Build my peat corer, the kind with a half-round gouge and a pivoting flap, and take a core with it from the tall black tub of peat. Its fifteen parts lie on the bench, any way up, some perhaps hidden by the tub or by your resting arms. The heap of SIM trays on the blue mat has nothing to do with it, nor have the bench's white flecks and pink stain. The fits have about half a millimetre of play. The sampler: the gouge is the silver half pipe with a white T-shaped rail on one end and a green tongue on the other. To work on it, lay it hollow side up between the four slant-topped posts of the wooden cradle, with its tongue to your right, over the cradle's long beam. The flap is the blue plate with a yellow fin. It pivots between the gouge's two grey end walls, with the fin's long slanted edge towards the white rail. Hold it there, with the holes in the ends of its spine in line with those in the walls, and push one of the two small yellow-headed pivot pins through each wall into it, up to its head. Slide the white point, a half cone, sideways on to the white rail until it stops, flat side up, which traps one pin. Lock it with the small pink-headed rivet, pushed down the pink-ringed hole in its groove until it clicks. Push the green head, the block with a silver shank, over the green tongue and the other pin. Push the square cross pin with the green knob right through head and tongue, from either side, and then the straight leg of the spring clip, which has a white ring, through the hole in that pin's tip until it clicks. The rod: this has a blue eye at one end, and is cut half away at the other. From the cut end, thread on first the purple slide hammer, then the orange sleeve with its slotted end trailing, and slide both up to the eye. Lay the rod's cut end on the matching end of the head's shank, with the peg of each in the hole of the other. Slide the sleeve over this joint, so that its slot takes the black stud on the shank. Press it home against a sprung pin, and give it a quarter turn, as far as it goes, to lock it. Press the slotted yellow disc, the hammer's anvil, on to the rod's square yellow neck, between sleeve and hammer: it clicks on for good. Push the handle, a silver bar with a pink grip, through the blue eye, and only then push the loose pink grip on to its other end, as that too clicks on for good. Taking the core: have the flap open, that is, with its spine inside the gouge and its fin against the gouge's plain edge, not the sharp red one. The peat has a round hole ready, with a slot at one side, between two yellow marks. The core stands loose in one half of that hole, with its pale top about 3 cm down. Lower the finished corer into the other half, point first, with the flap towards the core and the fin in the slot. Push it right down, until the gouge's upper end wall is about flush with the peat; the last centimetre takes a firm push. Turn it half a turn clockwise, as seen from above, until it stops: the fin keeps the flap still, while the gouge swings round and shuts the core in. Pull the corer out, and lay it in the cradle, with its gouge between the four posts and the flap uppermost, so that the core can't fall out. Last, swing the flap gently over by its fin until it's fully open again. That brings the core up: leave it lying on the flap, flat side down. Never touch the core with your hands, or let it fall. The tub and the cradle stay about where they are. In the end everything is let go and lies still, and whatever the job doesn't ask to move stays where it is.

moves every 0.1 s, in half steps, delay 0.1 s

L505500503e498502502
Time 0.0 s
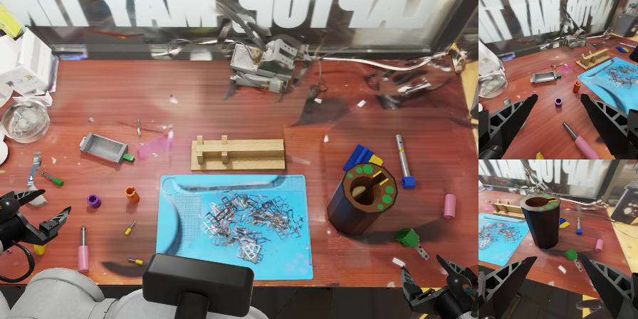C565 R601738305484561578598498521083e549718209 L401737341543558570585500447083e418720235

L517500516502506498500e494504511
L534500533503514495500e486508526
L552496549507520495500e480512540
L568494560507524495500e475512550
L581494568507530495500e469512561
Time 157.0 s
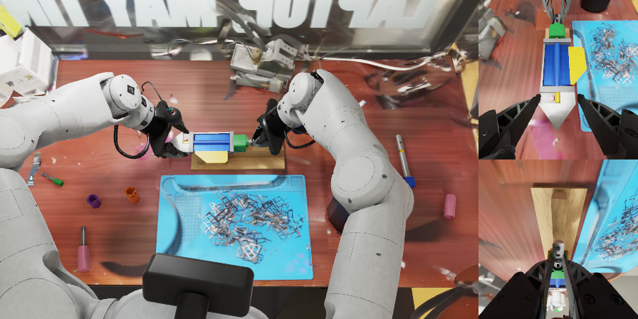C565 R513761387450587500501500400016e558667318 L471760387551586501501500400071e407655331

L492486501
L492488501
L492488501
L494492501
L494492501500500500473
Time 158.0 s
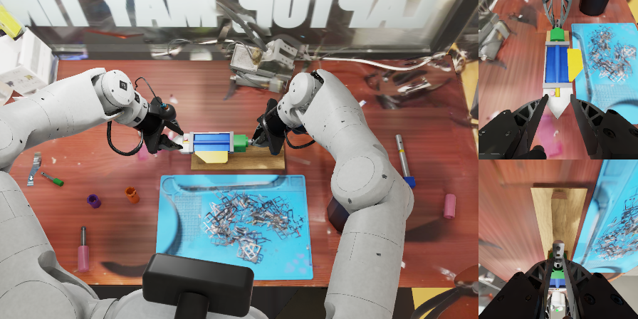C565 R513761387450587500501500400016e558667318 L468755387551586501501501400045e404653329

L496492501
L494492501
L494494501
L494494501
L496492499
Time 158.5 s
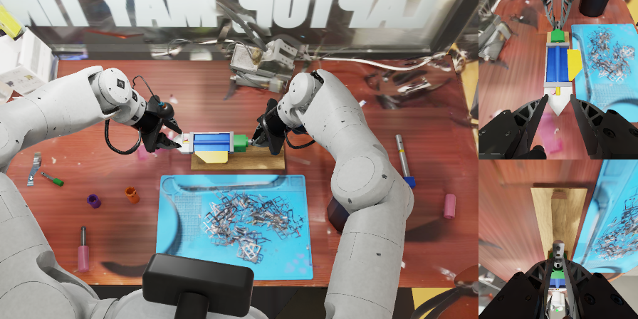C565 R513761387450587500501500400016e558667318 L467754387551586501501501400045e403652328

L496492501
L496496501
hold
hold
hold
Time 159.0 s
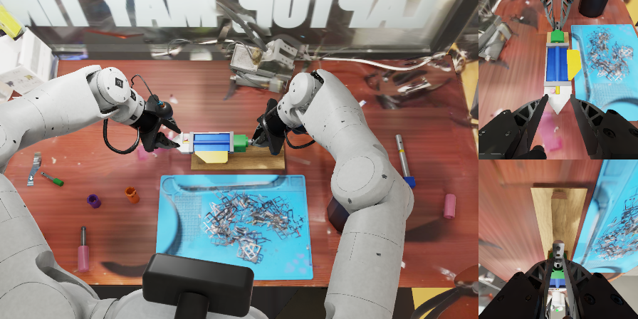C565 R513761387450587500501500400016e558667318 L467753387551586502501501400045e403649328

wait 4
L488502486500508516500e506484501
L451504461504522550500e516448500
L421488458513530571500e524420496
L428472479517524558500e519428491
L467478497510512525500e509464495
L498492500
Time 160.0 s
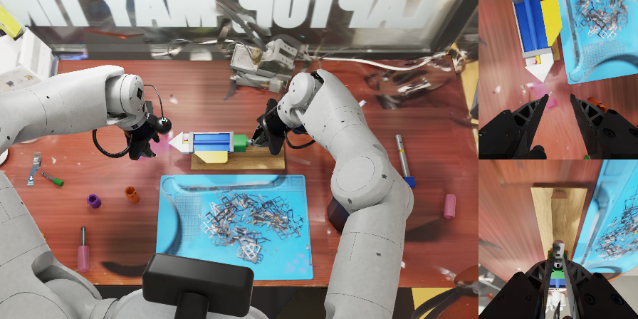C565 R513761387450587500501500400016e558667318 L452752380512599503484505401045e406640327

hold
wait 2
L469522493502500512500e502502502
L383574474506502541500e503510506
L287612446513508573500e503518508
L239604423518522586500e504524510
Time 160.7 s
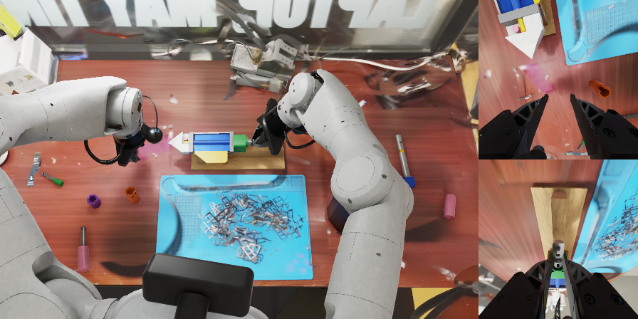C565 R513761387450587500501500400016e558667318 L427764377482598512479508403045e406640328

L255564421517538582500e503524508
L315524432512542565500e503522508
L396506454504530540500e503514506
L462504478500512514500e503508504
L495502495
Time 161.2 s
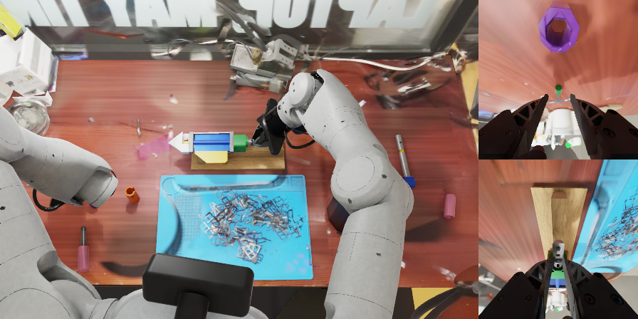C565 R513761387450587500501500400016e558667318 L387771365444577532451501413045e407644329

hold
hold
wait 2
L489516508e503516506
L469546521e504542512
L461554520e504552512
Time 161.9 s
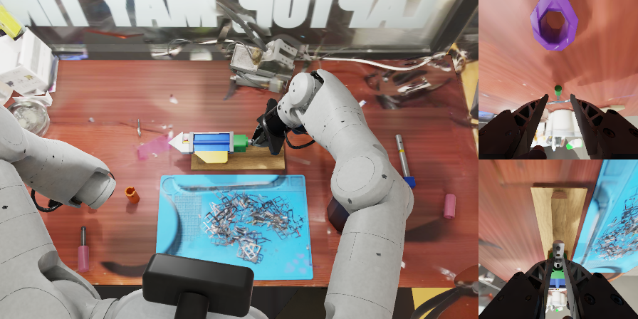C565 R513761387450587500501500400016e558667318 L385775367445577533451502413045e407646330

L476532504e501532506
L493510497
hold
hold
hold
L500502500500500502460
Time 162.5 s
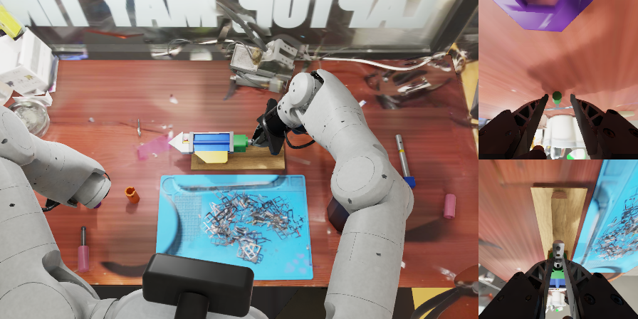C565 R513761387450587500501500400016e558667318 L382779368445577532451501413045e408651331

L500500500500500502460
L502500500500500500470
L500500500500500500486
L500500500500500500486
L500500500500500500486
L500454500
L500410500
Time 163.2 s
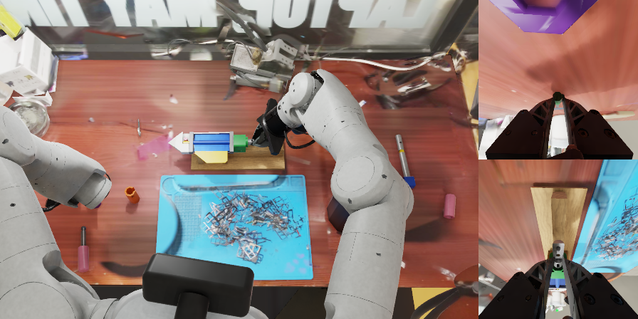C565 R513761387450587500501500400016e558667318 L382777366444577531451500413015e408649330

L500430510
L500472510
hold
hold
hold
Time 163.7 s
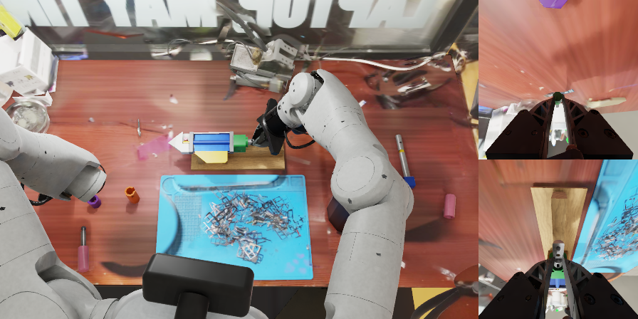C565 R513761387450587500501500400016e558667318 L382768368444577532451501413015e409640329

hold
L515498508498504500490e507498503
L563492529498516500490e524496510
L630482555498532500490e548492521
L690474563496546501490e571490527
L740464560496556503490e591488528
L773454540499562504490e605490526
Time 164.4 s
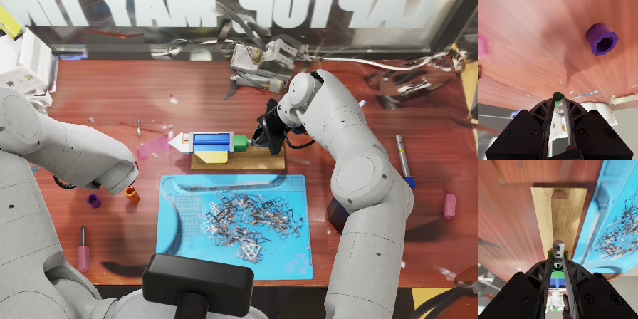C565 R513761387450587500501500400016e558667318 L417762379454577545428497431015e421639332

L793446509503566504490e612492519
L792442475505568503490e615494510
L776442443506564501490e612498503
L745444421508556499490e603502496
L701450412508546497490e586504493
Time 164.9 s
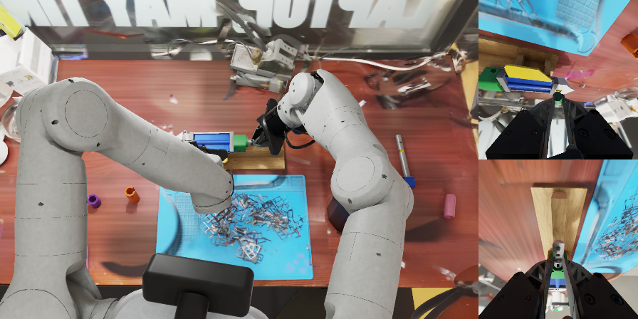C565 R513761387450587500501500400016e558667318 L486746373483572567402496480015e445637335

L647462420505534495490e565504490
L587480446501522496490e539502492
L535494476500510498490e516502498
L507498495
L504500497
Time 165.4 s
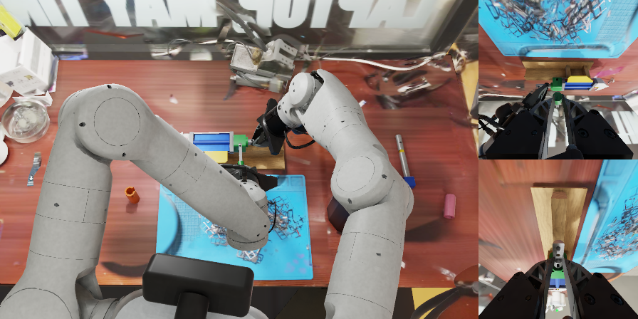C565 R513761387450587500501500400016e558667318 L506741362497571571400499496015e456639334

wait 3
L504514501e501516504
L508544511500500498490e494550515
L505584517499502496490e488590524
L490610516e479612523
L481612505e478608514
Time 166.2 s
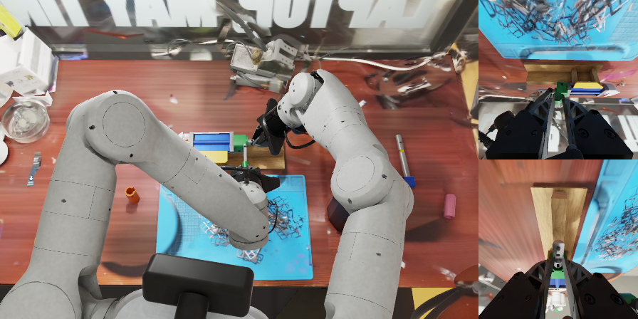C565 R513761387450587500501500400016e558667318 L508753366500569572400501499015e455650337

L481582497e483576507
L487542494e490534502
L494512499
hold
hold
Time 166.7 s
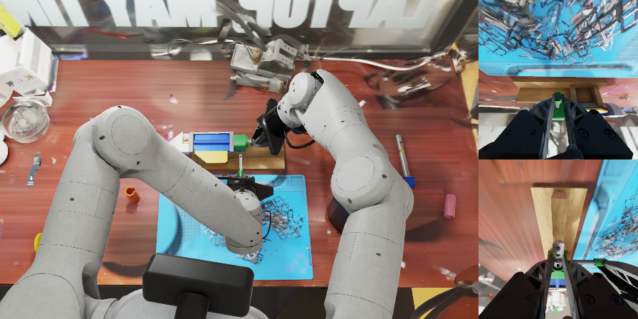C565 R513761387450587500501500400016e558667318 L506764366499571571400501498015e453662338

hold
L499500504500502500490
L497502507
L497500507
L499500508
L499500508
L499500506
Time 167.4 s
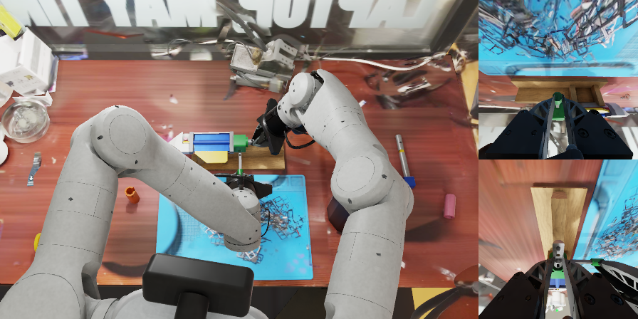C565 R513761387450587500501500400016e558667318 L505764367499571571400501498015e451663338

L499500506e486510502
L499500506e486512502
L499502504
L501500504
L501500506
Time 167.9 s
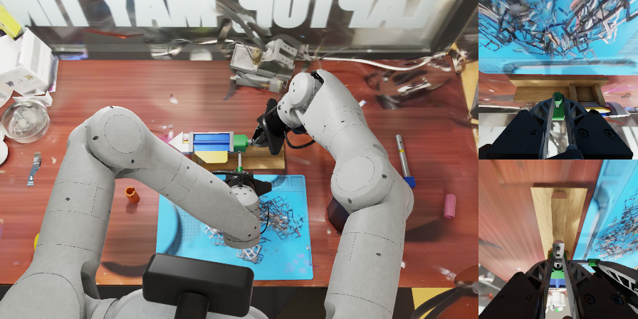C565 R513761387450587500501500400016e558667318 L505764369499571571400501498015e450664338

L501500508
L501500508
L501498508
L501498506
hold
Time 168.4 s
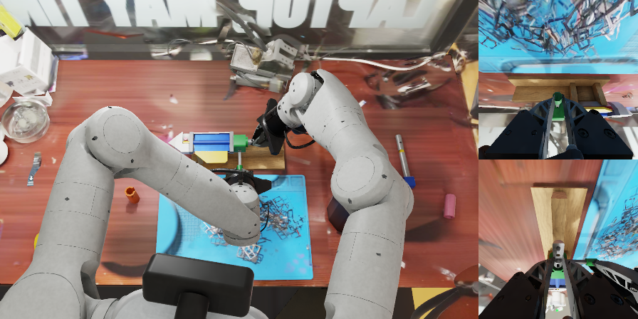C565 R513761387450587500501500400016e558667318 L505764370499571571400501499015e449664339

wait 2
L501498504
L501500508
L501500508
L499500508
L499500508
L501500504
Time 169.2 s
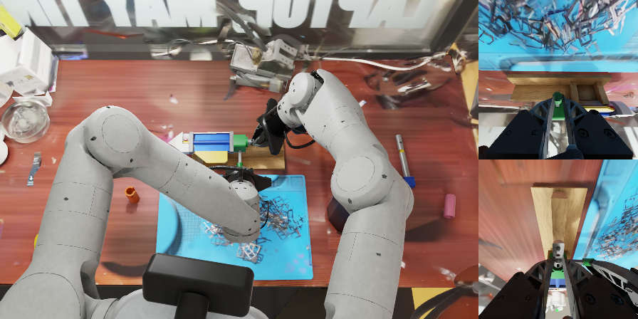C565 R513761387450587500501500400016e558667318 L505764372500571571400501499015e449664339

L501500504
L501500506
L501500508
L499500508e492510499
L499500508502500498490e490510500
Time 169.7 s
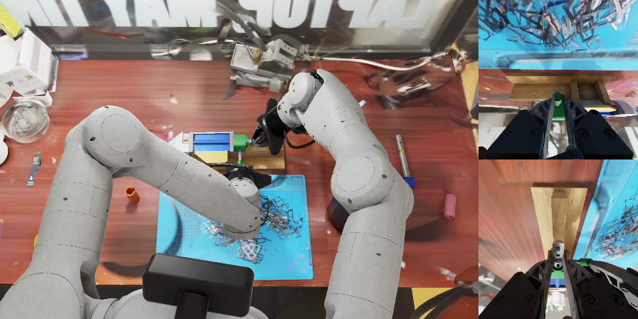C565 R513761387450587500501500400016e558667318 L505764373499571571400501499015e448664339

L501500504
L501500504
L499500506
L499500508
L499500508
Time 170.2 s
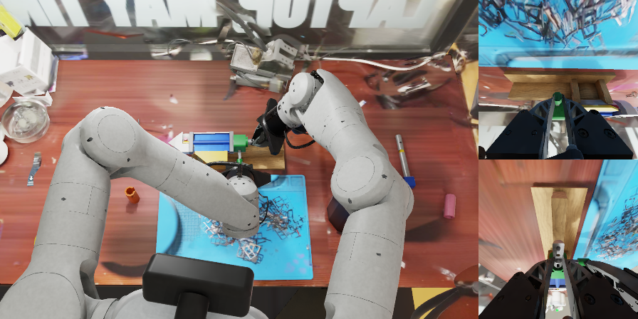C565 R513761387450587500501500400016e558667318 L505764375500570571400502499015e447665339

L499500508
L501500506
L501500506
L499500506
L499500508
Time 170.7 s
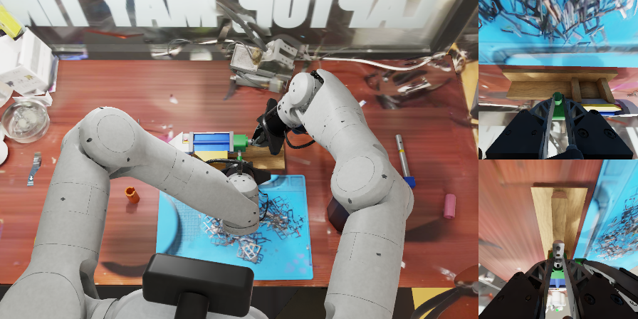C565 R513761387450587500501500400016e558667318 L505764376500570571400502499015e447665339

L499500508
L501500508
L501500506
L501500506
L499500506
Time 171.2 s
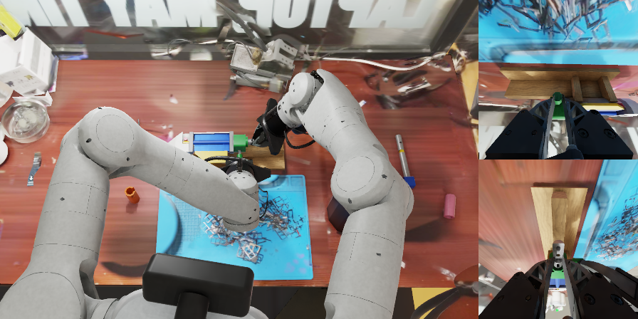C565 R513761387450587500501500400016e558667318 L505764378500570571400501499015e446665339

L499500508
L500500510502498500490
L500500510
L501500506
L501500504
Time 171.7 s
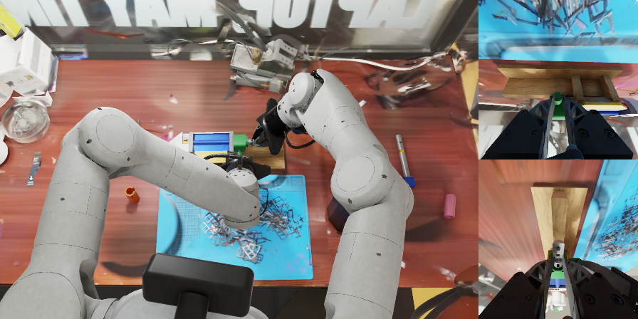C565 R513761387450587500501500400016e558667318 L505764379500570572400502498015e446666339

L499500506
L499500508
L499500508
L499500508
L501500506
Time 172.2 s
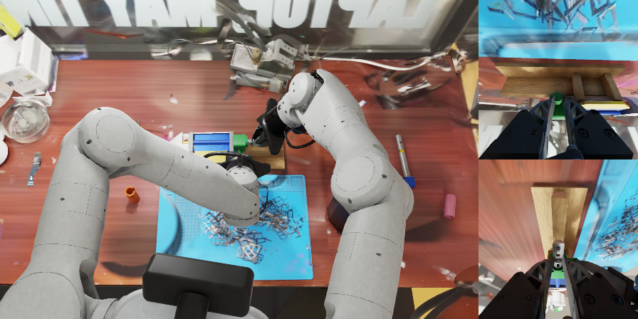C565 R513761387450587500501501400016e558667318 L505764381500570572400502498015e446666339

L501498504
L499498504
L499498504
L499498504
L499498504
L499498504
L499498504
L499498504
L500500502
L500500500
L500500500500500500514
L500500500500500500510
L500500500500500500507
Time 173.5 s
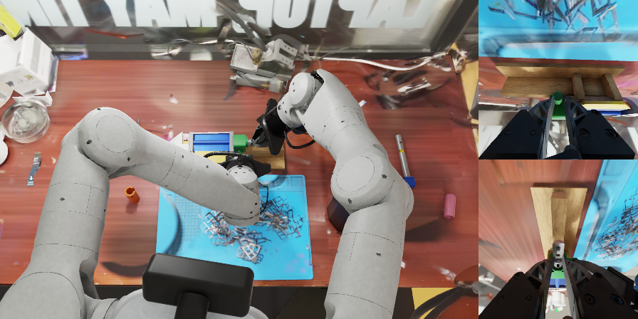C565 R513761387450587500501500400016e558667318 L505764381500570572400502498020e446666339

hold
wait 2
L500488486
L500476474
L502470471500502500520
L502468471500502500520
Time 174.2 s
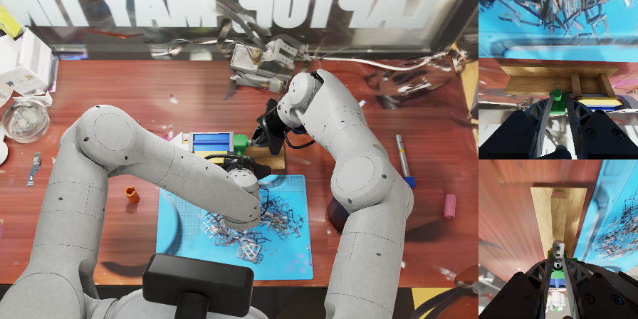C565 R513761387450587500501500400016e558667318 L505761377499570571400502498028e446664339

L501480484500500500511
L501492496
hold
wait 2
L481494497e488490500
L446482492e462470502
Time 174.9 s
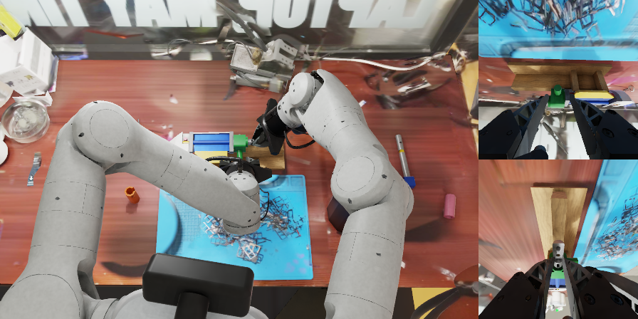C565 R513761387450587500501500400016e558667318 L504757374500570571400502498043e444660339

L436478494e456466501
L464486500e476480500
L492496501
hold
hold
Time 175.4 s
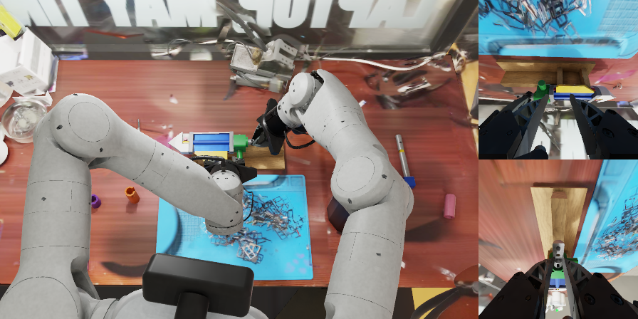C565 R513761387450587500501500400016e558667318 L496755374499570572400502498043e435653338

hold
L472486539503498504500e479484497
L407452618505494503500e421448488
L350418669506486499500e376426471
L361420637505484495500e390438467
L431456561503490495500e446470480
L482486515
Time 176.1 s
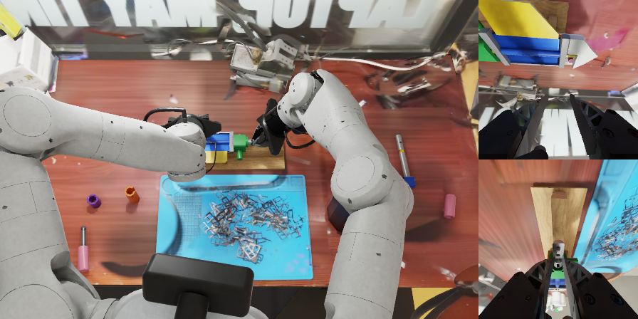C565 R513761387450587500501500400016e558667318 L473742400495568573400502491043e419645335

hold
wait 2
L459532510492496499500e477516495
L361608518475486498500e433550484
L267672500463472498500e400576469
L330618486474478502500e435552476
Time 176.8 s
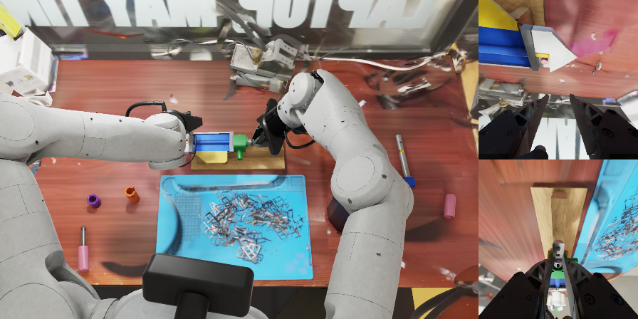C565 R513761387450587500501500400016e558667318 L450760402492579561401503484043e412649332

L387576475484484500500e458532480
L452536489491494497500e480516489
L466520491496496501500
hold
hold
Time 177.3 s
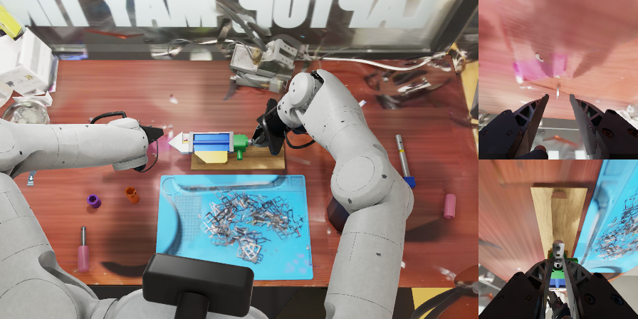C565 R513761387450587500501500400016e558667318 L436769399488583555403501477043e404657329

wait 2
L498518510502500502500e511512508
L492552530505502503500e531536517
L493562531505504503500e535544519
L496538511e520526509
L500514498
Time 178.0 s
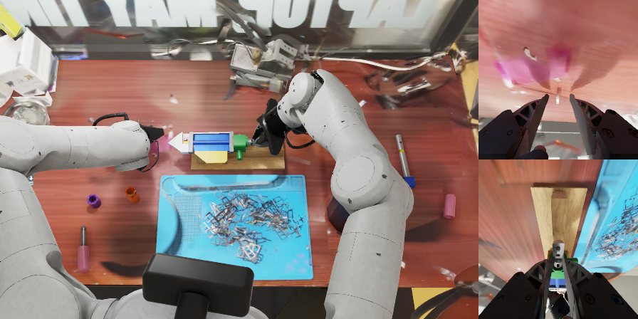C565 R513761387450587500501500400016e558667318 L434777404488581558402501478043e407661331

hold
hold
hold
L502500500500502500460
L500500500500502500460
L500500500500500500471
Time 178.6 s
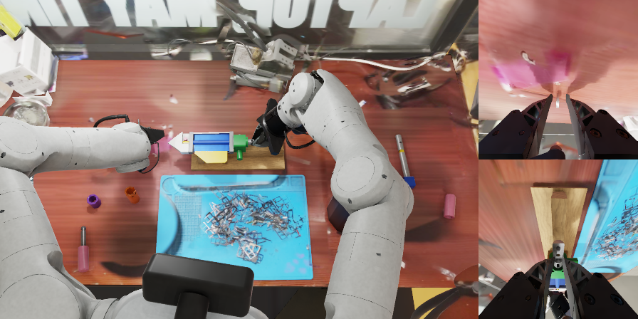C565 R513761387450587500501500400016e558667318 L434778404488581558402501479010e407662331

L500500500500500500491
hold
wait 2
L500454500
L500410500
L500428510
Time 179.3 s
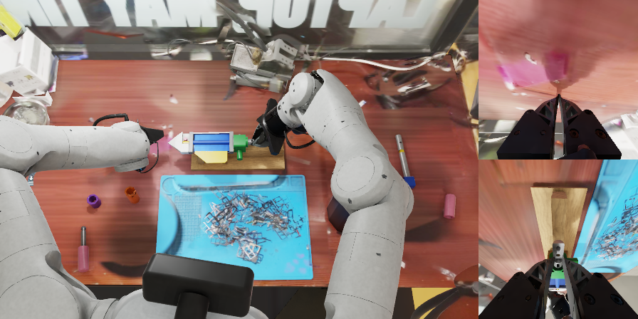C565 R513761387450587500501500400016e558667318 L435770403488582557402500479004e406659330

L500470510
L496498501
hold
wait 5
L506498501500498498496e502500502
L525492504497490492496e507502505
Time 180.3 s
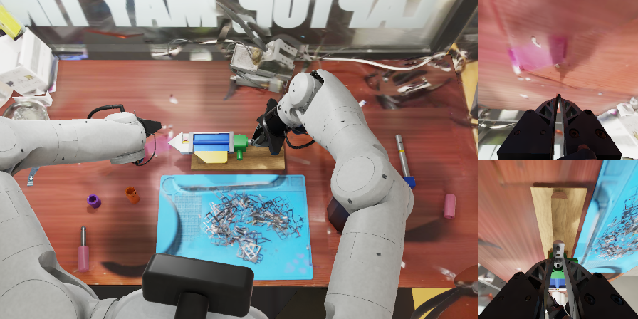C565 R513761387450587500501500400016e558667318 L434767404488581557402501479004e404655329

L556482507491482483496e513504508
L590476506486478474496e520508511
L615468500481476467496e525510514
L638460489476476461496e529510516
L654450478471478456496e531512515
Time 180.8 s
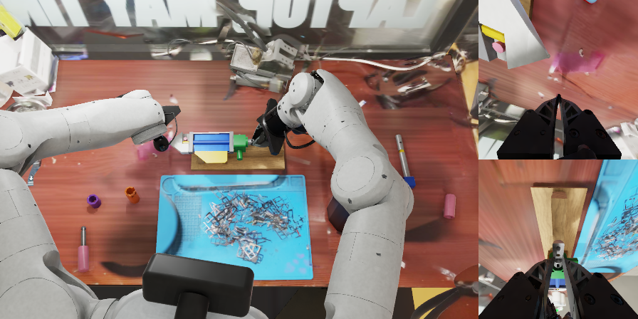C565 R513761387450587500501500400016e558667318 L457760404498591542412519457004e408657332

L667438468468482452496e528514514
L666426462466486451496e528514512
L655420456466492453496e526512512
L631422459471496460496e524510508
L600436466477500469496e517508507
